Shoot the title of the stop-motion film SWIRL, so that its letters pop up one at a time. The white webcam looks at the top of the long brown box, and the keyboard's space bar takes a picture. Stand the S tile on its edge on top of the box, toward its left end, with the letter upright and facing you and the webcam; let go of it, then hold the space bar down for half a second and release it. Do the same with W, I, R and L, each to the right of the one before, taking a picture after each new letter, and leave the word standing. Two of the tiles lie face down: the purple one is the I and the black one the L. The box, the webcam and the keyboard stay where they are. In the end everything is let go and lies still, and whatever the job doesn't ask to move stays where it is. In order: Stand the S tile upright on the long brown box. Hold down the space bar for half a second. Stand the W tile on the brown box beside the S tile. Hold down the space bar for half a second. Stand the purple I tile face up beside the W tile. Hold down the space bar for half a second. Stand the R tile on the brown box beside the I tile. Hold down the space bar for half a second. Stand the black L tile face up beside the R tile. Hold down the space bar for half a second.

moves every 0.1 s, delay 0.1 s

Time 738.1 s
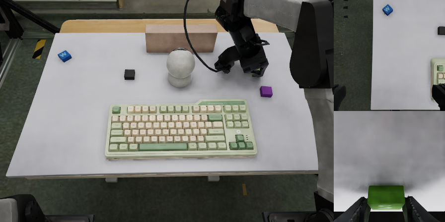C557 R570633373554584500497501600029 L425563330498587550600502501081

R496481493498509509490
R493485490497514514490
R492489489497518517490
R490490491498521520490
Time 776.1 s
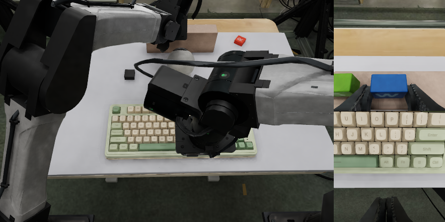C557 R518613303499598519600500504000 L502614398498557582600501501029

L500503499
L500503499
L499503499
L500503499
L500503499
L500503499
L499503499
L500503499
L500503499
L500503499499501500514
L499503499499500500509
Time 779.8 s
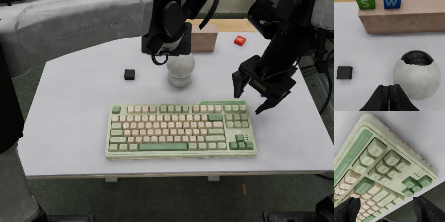C557 R552613331482598488564502423050 L500602359498580560600504498000

R513500513492516508500 L493500450487498496500
R513500513492516508500 L493500451488498496500
R513500514493516509500 L494501452489498496500
R513500515493516509500 L494502452489497496500
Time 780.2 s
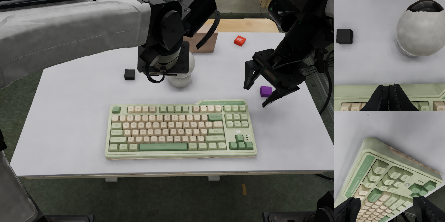C557 R558613337474596488550503413050 L499606344498588547600504498000

R513500515493516509500 L494502453490497497500
R514501517494517509500 L495502453490497497500
R514502518494517510500 L495503453491497497500
R514502518495517510500 L494503454491497496500
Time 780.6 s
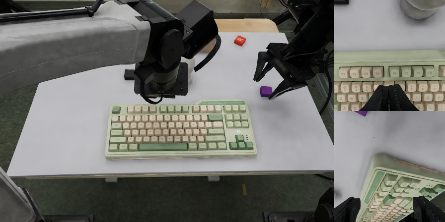C557 R565613342465593491534503406050 L498611330497593536600504498000

R514504521496517510500 L494504455492497496500
R514504523498517510500 L495505456493497496500
R514505525499517510500 L496505458494497497500
R508504519499512508500 L497501471496497497500
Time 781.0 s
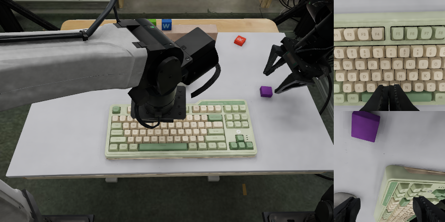C557 R572614348458590496516503401050 L498616316498596527600503498000

R507505519500512508500 L498502478497496497500
R507507519501512508500 L497503482498496497500
R509508521501513508500 L497505482498497497500
R509509520501512508500 L499503485499498496500
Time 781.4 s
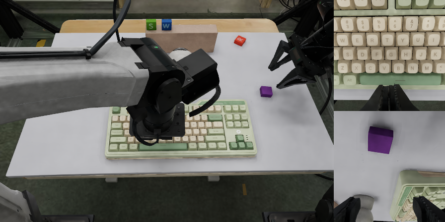C557 R576616353453588503505505400050 L496620309496598521600504499000

R505507515500509507500 L501498491501498495500
R501507508499506506500 L502497496502498495500
R500508503498505506500 L503498499502498495500
R500510500496505505500 L502499500503498496500
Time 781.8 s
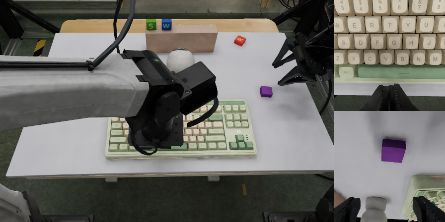C557 R578617356451587507498507400050 L496623307497598519600503500000

R501513497495505505500 L501500500503499496500
R501516494494505506500 L501501500503499497500
R501517492494505506500 L502501501502499497500
R500514494495504505500 L502498501502499497500
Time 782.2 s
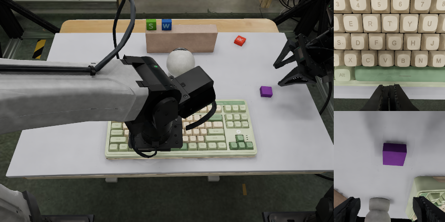C557 R579619355450586508493505400050 L496625307498598519600502500000

R498510496496502504500 L502497501502499497500
R497507498497501504500 L500497500
R496507498497501504500 L499497500
R496507498497501504500 L499496500
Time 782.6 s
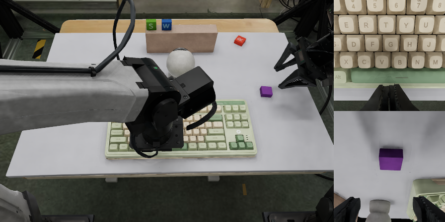C557 R579620355450586508492504400050 L497625307499598520600501500000

R496507497497501504500 L499496500
R497506497497501504500 L499495500
R498504497498501503500 L500495500
L500495501
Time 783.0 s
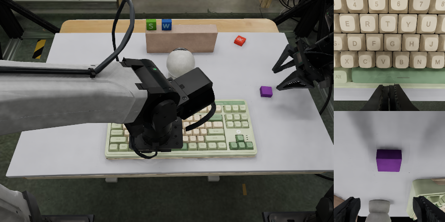C557 R578621355447585506492502400050 L497625307499598520600500501000

L501497501
hold
hold
hold
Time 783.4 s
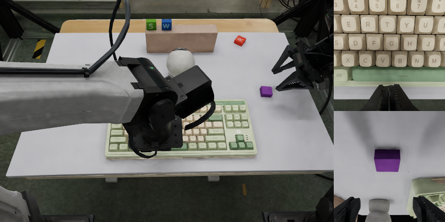C557 R578622354446584506491501400050 L497624307500598521600499501000

R499512500499500499500 L500507501
R497524501 L500514503501501501500
R496531501 L499520502
R496531503 L500522503
R497522505 L501520503
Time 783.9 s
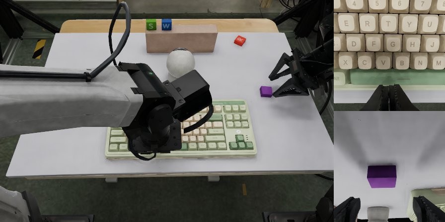C557 R578630353446584504490498401050 L496628307501598521600499501000

R497515507503499498500 L501517503
R497508506503499499500 L501512503
R497505505 L500509502
R497503503 L499508502
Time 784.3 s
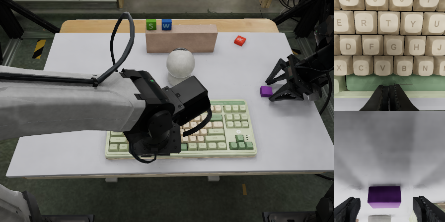C557 R578633354446584506489500401050 L497630307501598522600498501000

R497502502 L498508501
R497501501 L496495499
R497501500 L493482498
R497501500 L487472495
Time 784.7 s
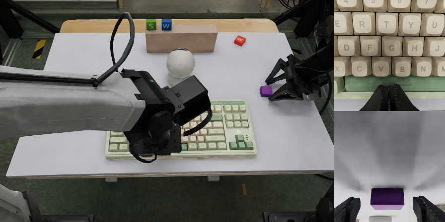C557 R578634355446584506489501401050 L496630307501598521600499501000

R498501500 L484466493
L482467491
L486476493
L486483494
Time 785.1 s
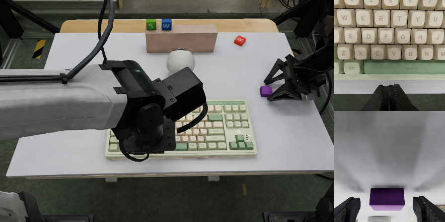C557 R577634355446584506490501400050 L493621304501598522600498501000

L487487494
L487487495
L488488495
L488491495
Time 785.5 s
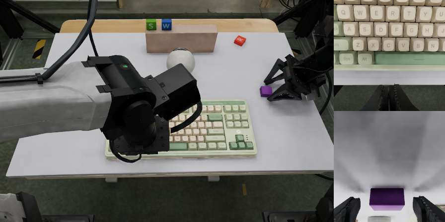C557 R577634355446584506490501400050 L490618303502598522600498501000

L487493494
L486494494
L487494494
L489495495
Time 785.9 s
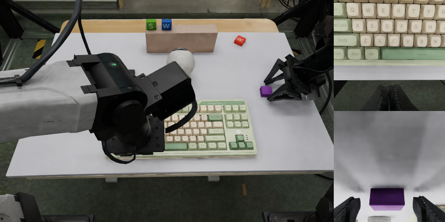C557 R577634355446584506490501400050 L488616302502598522600498501000

L491497497
L493499498
L494499498
L495499498
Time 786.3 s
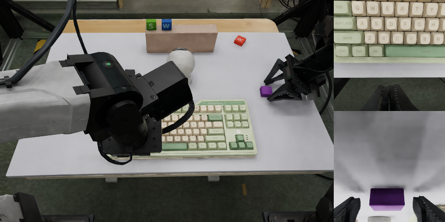C557 R577634355447584506490501400050 L487616301501598522600498501000

L495499498
L495499499
L497499499
L498499500
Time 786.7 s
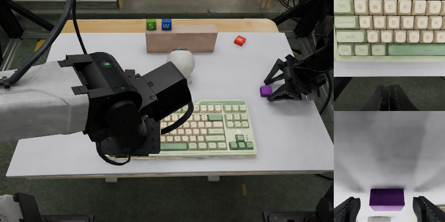C557 R577634355447584506490500400050 L486615301500598522600500500000

hold
hold
hold
hold
R500500500500500500471
